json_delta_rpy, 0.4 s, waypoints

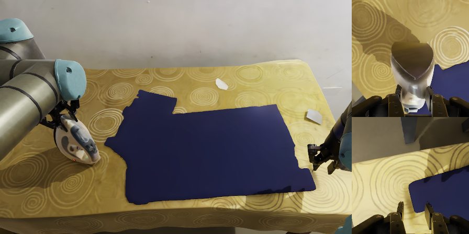R 371 -366 94, -1 0 -100, 22 98 0, 36. L 457 398 218, 0 0 -100, 85 -53 0, 38. Camera 15 10 775, 63 8 -77, 4 -100 -7

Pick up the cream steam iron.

{"right": {"rotation": {"roll": 0.0, "pitch": 0.1, "yaw": 0.0}, "grip": 0.40}, "left": {"position": {"x": -0.9, "y": 0.0, "z": 2.1}, "rotation": {"roll": 0.0, "pitch": 0.2, "yaw": 3.5}, "grip": 0.00}}
